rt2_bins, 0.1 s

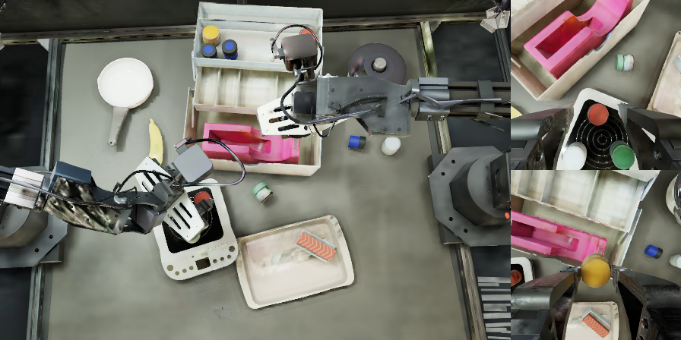R 103 -87 214, 27 4 -96, 19 -98 1, 32. L 14 95 125, 34 -44 -83, -79 -61 0, 49. Camera -185 -2 943, 27 -1 -96, -4 -100 0

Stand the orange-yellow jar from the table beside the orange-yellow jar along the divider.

0 148 137 129 129 127 137 177 128 128 126 128 128 128 61
